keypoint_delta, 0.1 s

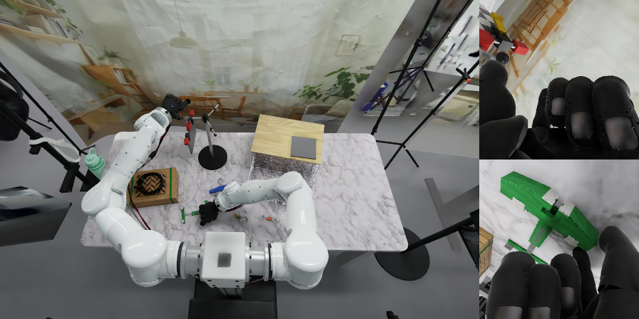R -168 1272 428, 3 97 -22, 99 0 14, 24, tips 2 -126 192, 18 -149 188, 11 -119 113, 15 -111 103, 21 -115 96. L -287 900 824, 1 91 42, 25 -41 88, 52, tips -44 124 204, -33 181 204, -11 118 119, -7 115 105, 2 117 92. Camera 1289, -1 85 52, 100 1 0

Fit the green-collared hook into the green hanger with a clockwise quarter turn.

R497502499500502499508500501t501499500i500501499l500500500 L500500500498502496501498504t500500500i500500500m500500500
